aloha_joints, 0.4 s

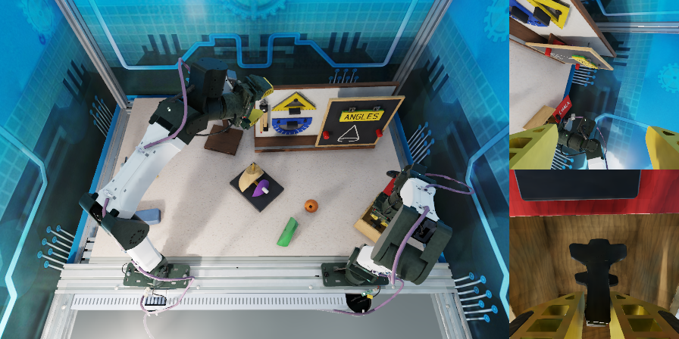R joints -34 76 44 -58 0 10, 163 -410 65, -2 1 -100, -68 -74 0, 16. L joints -35 97 116 -44 18 -82, 342 -25 427, 49 -76 -42, 22 -35 91, 64. Camera -158 -4 961, 50 0 -87, -1 -100 -1
[-0.607, 1.689, 2.016, -0.775, 0.310, -1.426, 0.69, -0.591, 1.331, 0.763, -1.011, -0.008, 0.172, 0.18]

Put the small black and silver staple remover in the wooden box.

[-0.607, 1.689, 2.016, -0.775, 0.310, -1.426, 0.69, -0.594, 1.315, 0.791, -1.060, -0.015, 0.168, 0.34]
